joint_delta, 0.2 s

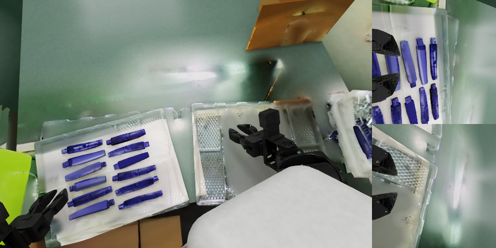R joints 14 -1 9 -151 18 88 25, 384 -159 128, 66 22 -72, 22 -97 -9, 31. L joints 48 25 57 -134 41 58 -31, 273 476 142, 69 -16 -71, -9 -99 14, 30. Camera 162 71 859, 35 -7 -93, -19 -98 0

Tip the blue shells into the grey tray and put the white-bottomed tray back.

R467505498555148515170499 L464553490599501520490499
